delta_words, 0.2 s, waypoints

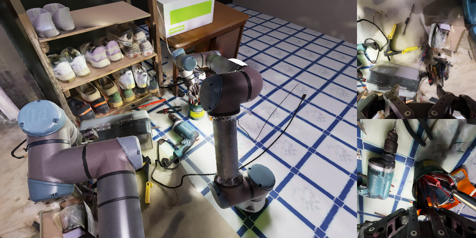R 119 783 919, 40 89 -23, 49 0 87, 20. L -348 546 384, -25 89 39, -85 0 -53, 87. Camera 961, 0 72 69, 100 0 0

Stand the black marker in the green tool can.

R down 8 near 1 tipaway 0 open 15
